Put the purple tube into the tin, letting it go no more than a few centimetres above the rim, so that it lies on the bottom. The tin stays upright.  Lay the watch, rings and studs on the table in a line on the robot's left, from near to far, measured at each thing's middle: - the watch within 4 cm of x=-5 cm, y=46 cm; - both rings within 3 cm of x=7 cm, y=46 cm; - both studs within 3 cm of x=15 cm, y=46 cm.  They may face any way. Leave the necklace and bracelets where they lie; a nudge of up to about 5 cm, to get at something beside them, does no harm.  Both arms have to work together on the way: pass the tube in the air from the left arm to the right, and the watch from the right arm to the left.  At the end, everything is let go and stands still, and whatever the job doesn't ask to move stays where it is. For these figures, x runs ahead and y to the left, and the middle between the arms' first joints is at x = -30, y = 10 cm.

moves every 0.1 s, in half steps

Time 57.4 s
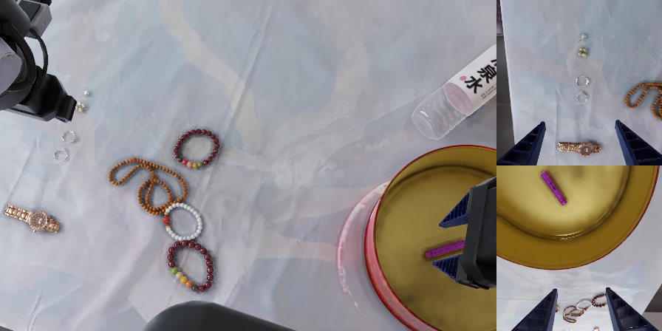C572 R558727296475597506476500403048e603666231 L430741347505599517596500473069e386676289

done
